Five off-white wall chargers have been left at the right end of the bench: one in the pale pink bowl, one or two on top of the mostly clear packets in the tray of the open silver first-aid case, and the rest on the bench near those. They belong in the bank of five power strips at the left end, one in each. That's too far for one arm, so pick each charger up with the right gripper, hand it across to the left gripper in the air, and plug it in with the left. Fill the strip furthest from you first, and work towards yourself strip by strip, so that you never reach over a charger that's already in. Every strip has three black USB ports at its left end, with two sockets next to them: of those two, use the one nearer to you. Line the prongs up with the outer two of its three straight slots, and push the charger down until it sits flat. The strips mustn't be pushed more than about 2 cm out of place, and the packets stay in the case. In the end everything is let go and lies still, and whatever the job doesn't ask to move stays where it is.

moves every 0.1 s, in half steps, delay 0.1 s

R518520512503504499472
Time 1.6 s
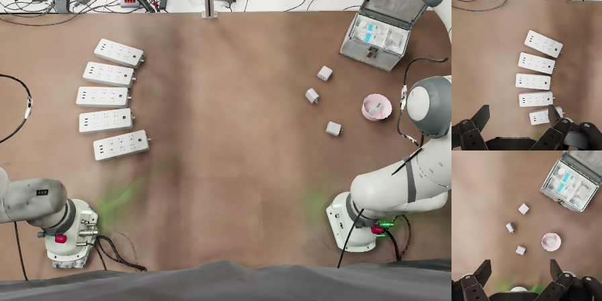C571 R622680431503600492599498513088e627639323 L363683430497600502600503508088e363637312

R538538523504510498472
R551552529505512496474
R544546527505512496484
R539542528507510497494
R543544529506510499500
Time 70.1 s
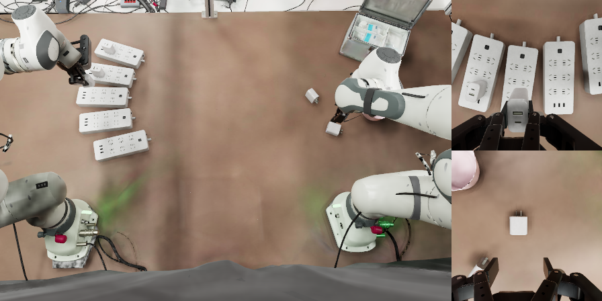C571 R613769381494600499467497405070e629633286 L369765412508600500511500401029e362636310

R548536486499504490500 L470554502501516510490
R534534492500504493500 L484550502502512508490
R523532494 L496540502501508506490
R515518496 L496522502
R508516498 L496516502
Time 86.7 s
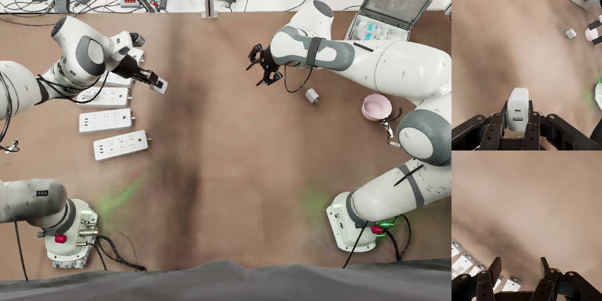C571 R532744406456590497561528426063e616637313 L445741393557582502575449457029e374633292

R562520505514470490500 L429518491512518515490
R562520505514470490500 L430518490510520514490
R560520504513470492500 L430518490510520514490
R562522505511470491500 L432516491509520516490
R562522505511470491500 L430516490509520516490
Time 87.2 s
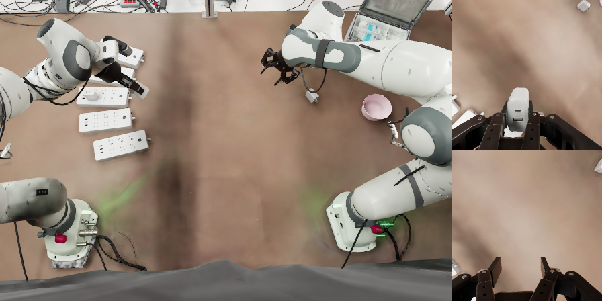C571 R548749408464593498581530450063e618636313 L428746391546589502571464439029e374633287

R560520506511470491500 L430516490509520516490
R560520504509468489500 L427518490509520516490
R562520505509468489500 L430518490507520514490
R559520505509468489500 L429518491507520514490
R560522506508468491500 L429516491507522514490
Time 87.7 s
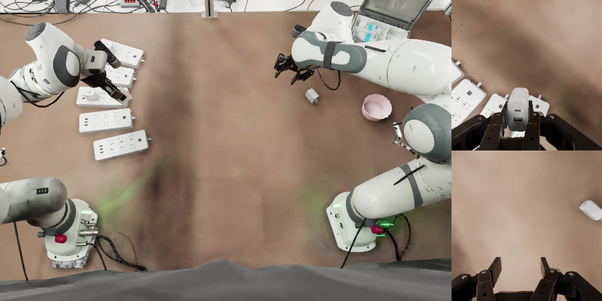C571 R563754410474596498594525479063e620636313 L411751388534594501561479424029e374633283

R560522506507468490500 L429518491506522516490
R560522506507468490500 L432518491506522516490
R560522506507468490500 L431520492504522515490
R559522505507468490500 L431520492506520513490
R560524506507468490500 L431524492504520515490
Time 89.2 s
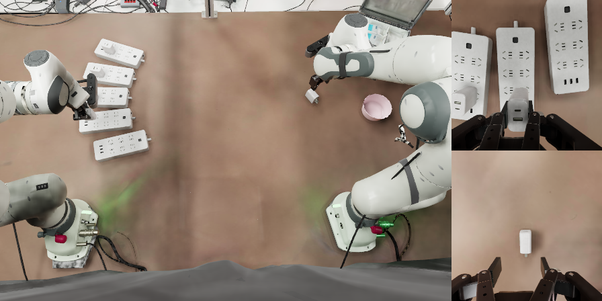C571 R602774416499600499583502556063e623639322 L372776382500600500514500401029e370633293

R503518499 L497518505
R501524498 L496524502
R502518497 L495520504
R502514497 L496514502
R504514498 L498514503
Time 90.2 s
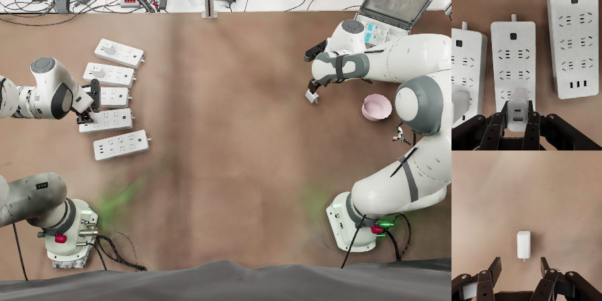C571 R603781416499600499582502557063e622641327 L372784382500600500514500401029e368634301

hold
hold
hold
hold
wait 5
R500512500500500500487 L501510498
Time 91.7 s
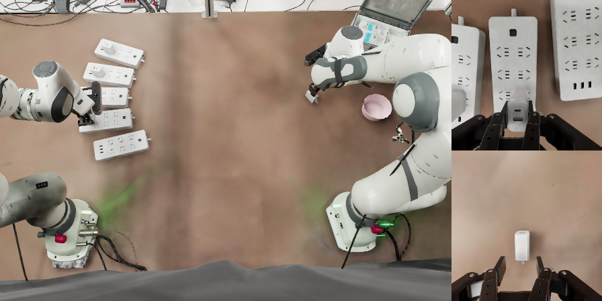C571 R604786415499600499582501557050e622642330 L371787382499600501515501401029e366634304

R501524503 L507504500
R501524503 L510504499
R499524502 L508504498
R499520502 L503502499
R499518502 L497500501
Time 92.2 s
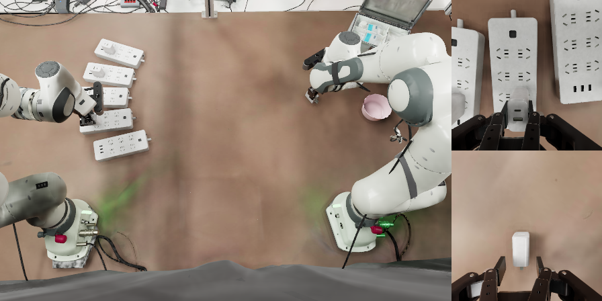C571 R604792415499600499582502557050e621644334 L372788382499600501515501401029e366634305

R499518502 L496500499
R498512503 L496500499
R498512503 L494500498
R498512503 L491500499
R499512502 L491500499
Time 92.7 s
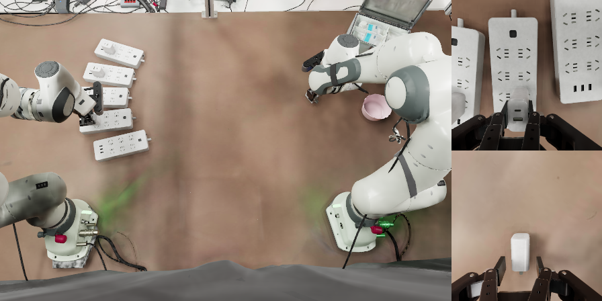C571 R604795415499600499582502557050e621646336 L372788382499600501515501401029e366634305

R499510502 L494502498
R499508502 L498502496
R499510502 L501502498
R499512502 L504502498
R498506503 L504502498
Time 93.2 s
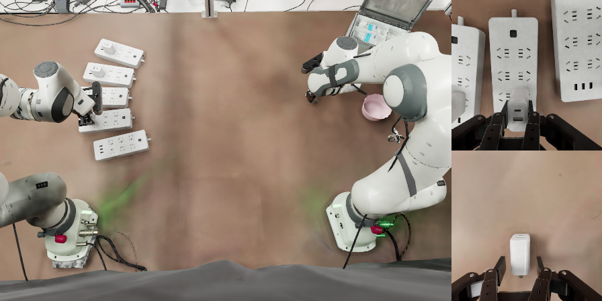C571 R604798415498600499582502557050e621647338 L371788382499600501515501401029e366634305

R498502503 L504502498
hold
hold
hold
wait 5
R499500502500500500460 L498506499
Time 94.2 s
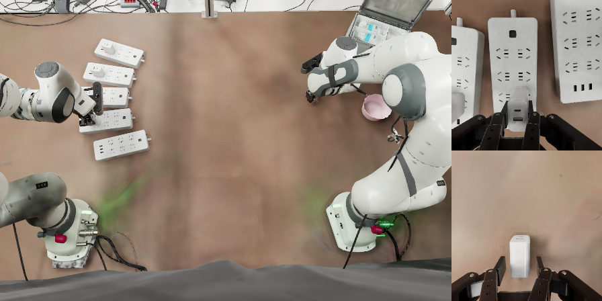C571 R604798415498600499582502557050e620647339 L372788382499600501515501401029e366635306

R498500503500500500460 L498512499
R498500503498500499460 L498510499
R499502502500500500462 L499508502
R502502501501500498471 L498506503
R503502499501500498472 L498506503
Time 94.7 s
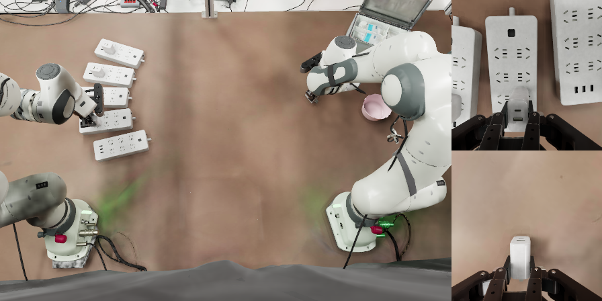C571 R603798416499600499582502557028e620647339 L372790381500600501515501401029e365635307

R503502499500500500472 L496504502
L496502502
L496502502
L496504502
L498504503
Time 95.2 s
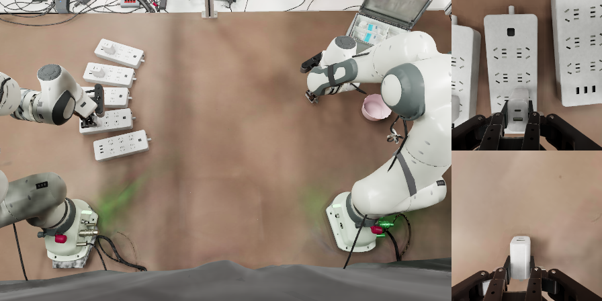C571 R604798416499600499582502557028e620647339 L372791381499600501515501401029e364635309

L499504502
L499504502
L499504502
L499504502
L499504502
L499504502
L499504502
L499504502
R498500499 L499504502499500497539
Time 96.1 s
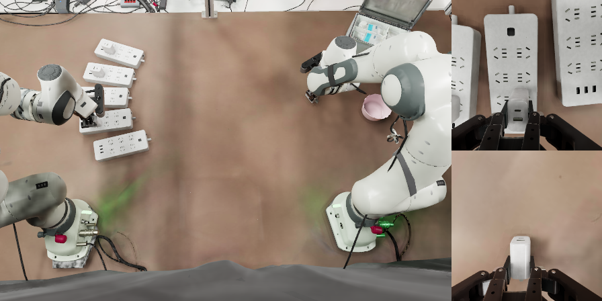C571 R604798416499600499582502557028e620647339 L372791382499600501515501401029e364635308

L499504502499500497539
R498472499 L499474502501500498539
R500444500 L499442502500500500530
R498420499 L502418497498498499521
R499422497 L506424494498496496512
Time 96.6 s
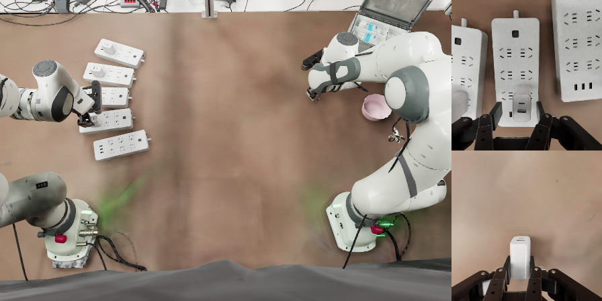C571 R604792416499600499582501557028e621645335 L372784382500600502515502401060e367634302

R489434495499498502490 L514434500499486490500
R479436496501496503490 L523436501498478484500
R463438495500490507490 L539438502498478484500
R455442492499486512490 L548444503498478484500
R446454491498484513490 L556452506497478483500
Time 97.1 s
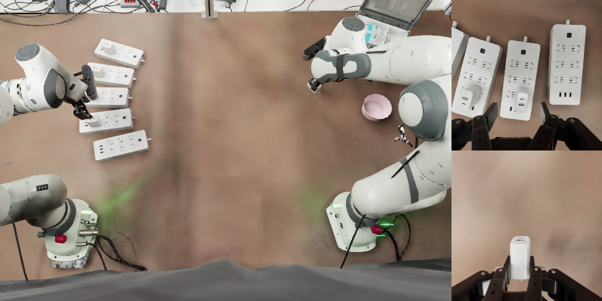C571 R598775415496600499579504561028e622639323 L378767383509600502531499405068e372632286

R442458493499484512490 L558458507497478483500
R436466491501484513490 L561460509496478485500
R435470490501484513490 L565464507496478485500
R436476489501484513490 L567468508494478484500
R433476489502484511490 L567472508495478482500
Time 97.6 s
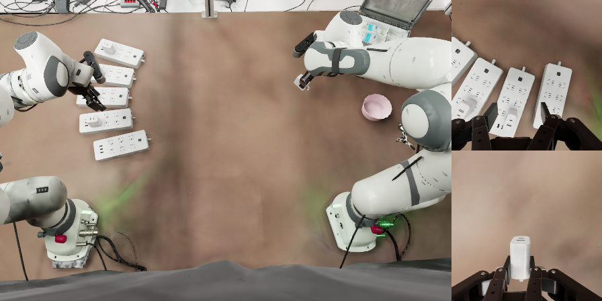C571 R583767413485599499568511573028e621637318 L393758385522598502550490414068e373633282

R430478490504484512490 L568474509494478484500
R432478491504484512490 L570476510494478484500
R432480491503484514490 L572476511492478483500
R433478492503484514490 L570476510492478483500
R432480491504484512490 L568476509491480484500
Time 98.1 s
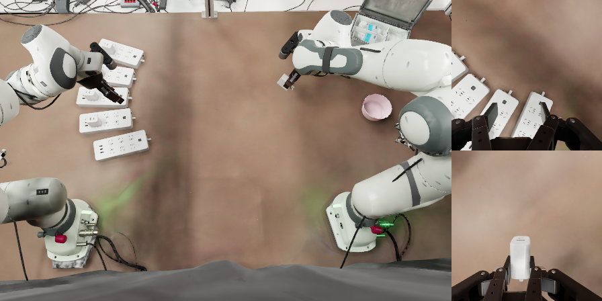C571 R566763410475597499554515583028e619637317 L410751388535594502565477428068e373633283

R432480491504484512490 L570474510491480484500
R429480491504484512490 L570474510491480484500
R431480492504486512490 L570476510491480484500
R432480494506486513490 L570474510489480483500
R432480491506484513490 L569474512489480483500
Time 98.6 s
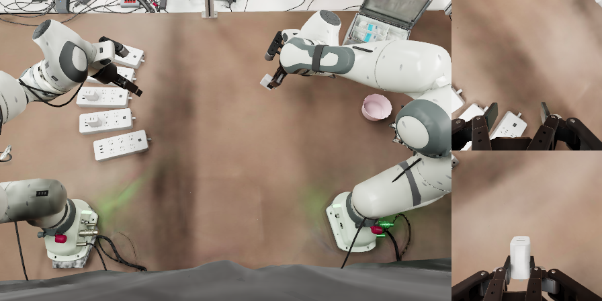C571 R549758408466594498540517590028e617638317 L428745391547588503574462445068e373633286

R432480491506484513490 L569476512489480483500
R429480491506486513490 L572476511489480483500
R429480491507486514490 L572476511488482485500
R432480491508484513490 L569474512487482484500
R431480492507484512490 L568474514487482484500
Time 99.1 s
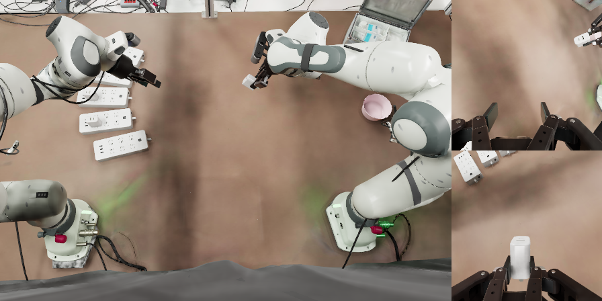C571 R531754405456590498525515596028e614638319 L445739393558582503577447464068e374633291

R431480492506486513490 L569476512488482482500
R429480491507486514490 L572478511487482484500
R432480491508486513490 L572478511485482483500
R430478490508486513490 L572482511485484483500
R429478491508486513490 L572484511485484483500
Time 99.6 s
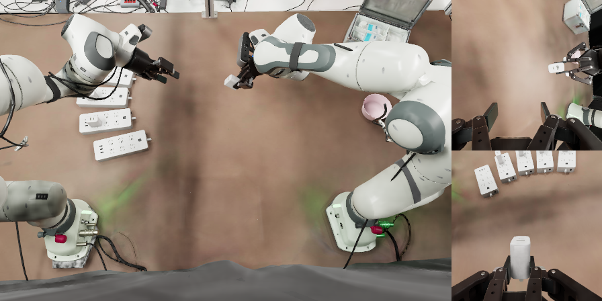C571 R514750402447585497510510599028e611640321 L463734396568573503573433486068e374634298

R459486497506492509490 L543492507492492490500
R463488497504494508490 L539494507494492491500
R462486496506492509490 L539496507489490491500
R452482492506492509490 L549498506491492489500
R472488496504496505490 L530498505497496493500
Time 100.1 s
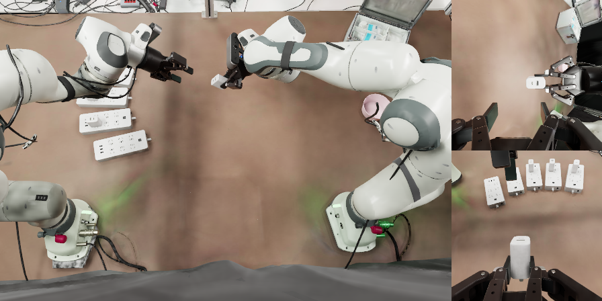C571 R503748401441581497501504600028e609641324 L475733398574567503567426500068e375635304

R479490496502496504490 L517502504
R478490497501496506490 L519506500501498498500
R473490497501496506490 L522510500
R478490497504496505490 L518508502
R481490497502496504490 L515504503499500497500
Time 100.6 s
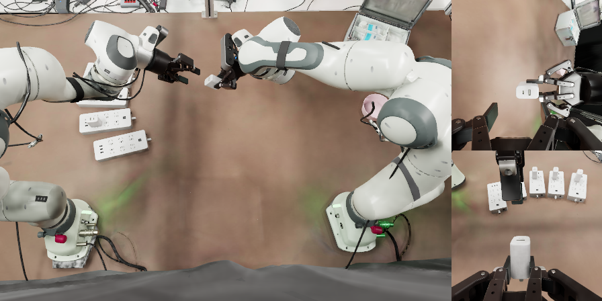C571 R498747400439579497498502600028e607642325 L480735398575566504566425503068e376637309

R481490497502496504490 L516504501
R481490500 L516504501
R482490498502498504490 L516504501
R488492497 L511500502
R492494497 L506498502
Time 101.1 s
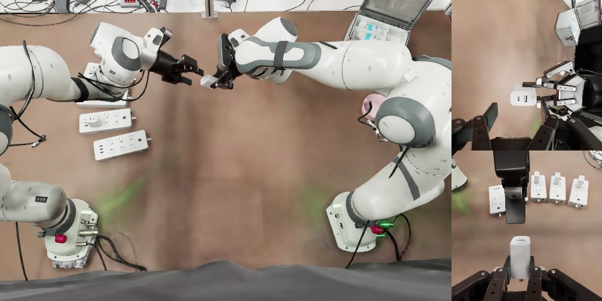C571 R494746400437578497495500600028e607643326 L483737399576565504565424503068e377638312

R497496498 L502494501
R496494499 L501494498
R496494499 L501496498
R496494499 L501496498
R497494498
hold
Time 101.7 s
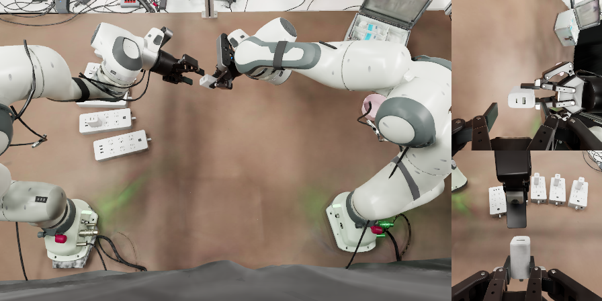C571 R493745400437577497495500600028e606643326 L483737399576565504565424503068e377638312

hold
hold
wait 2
L510506499498500499500
L521512502498500496500
L528520504
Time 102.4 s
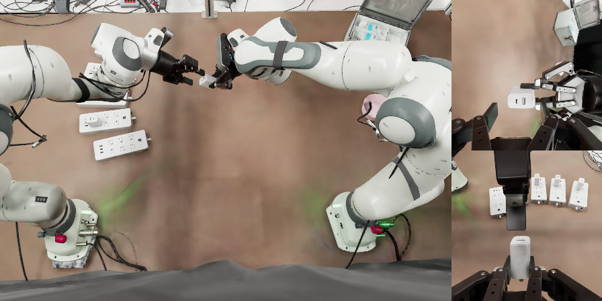C571 R493745400437577497495500600028e606643326 L484737398577564503564423503068e377638313

L526520508
L521516504
L517510504
L514512504
L512510503
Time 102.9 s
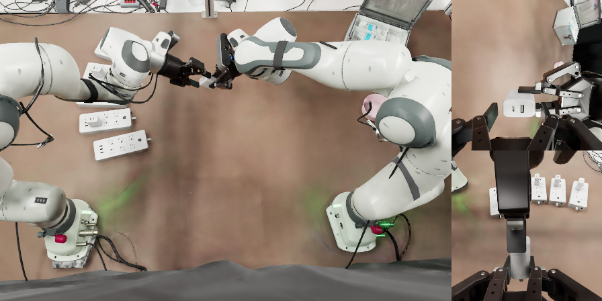C571 R493745400437577497495500600028e606643326 L489741399577563503563423504068e378640318

L512510503
L512508503
L514510504
L509508504
L505504503
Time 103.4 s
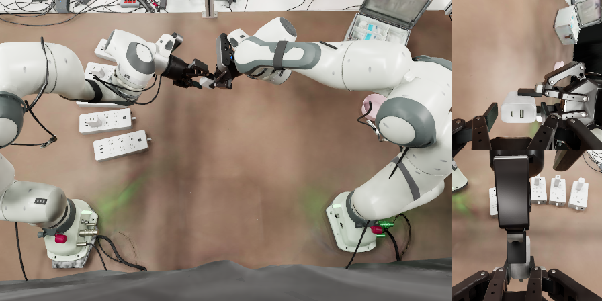C571 R493745400437577497495500600028e606643326 L492743399577563503563423504068e379641320

hold
hold
hold
hold
hold
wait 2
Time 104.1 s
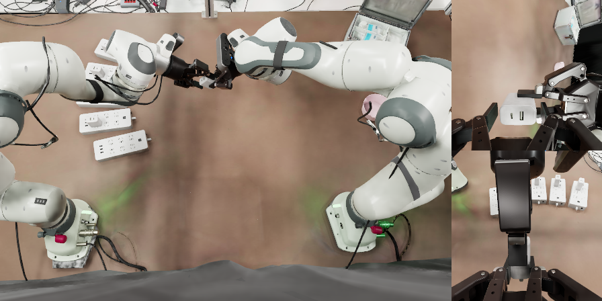C571 R493745400437577497495500600028e606643325 L492744399577563503563423504068e380642321

L499500502500500500460
L499500502500500500460
L500500500500500500460
L501500498500502500460
L500502500500500500460
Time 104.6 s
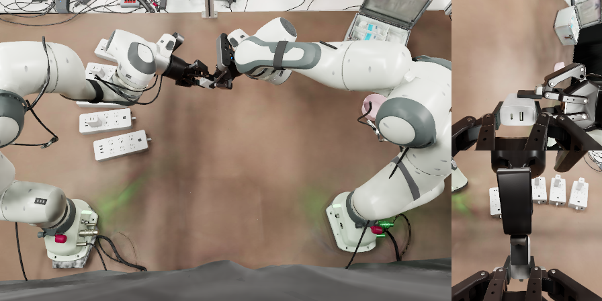C571 R493745400437577497495500600028e606643325 L492744399577563503563423503049e380642321

L500502500500500500460
L500500500500500500460
L500500500
R500500500500500500515
R500500500500500500515
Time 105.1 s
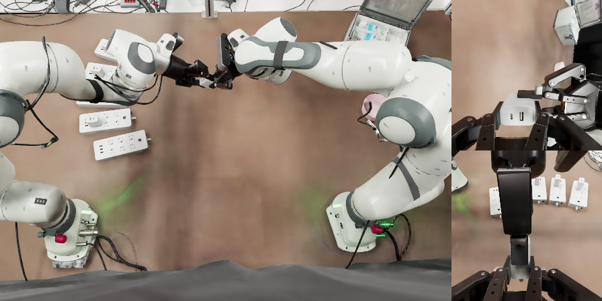C571 R493745400437577497495500600028e607643325 L492744399577563503563423503049e379642320

R504494501500500500515 L477482499
R512488501500500500509 L453462498
R516486501 L435452490499500502490
R517488499 L436462484498500503490
R514488500 L438484478498500511490
